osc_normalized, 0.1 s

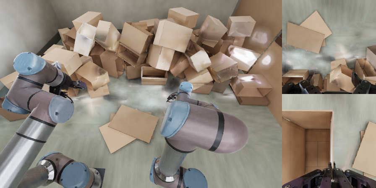R 464 -277 182, 0 1 -100, 0 100 1, 3. L 369 336 543, 48 -2 -88, 1 100 -2, 88. Camera -116 -35 1074, 66 3 -75, 5 -100 0

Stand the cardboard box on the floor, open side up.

[0.000, 0.000, -0.006, 0.000, 0.000, 0.000, 1.00, 0.000, 0.000, 0.000, 0.000, 0.000, 0.000, -1.00]
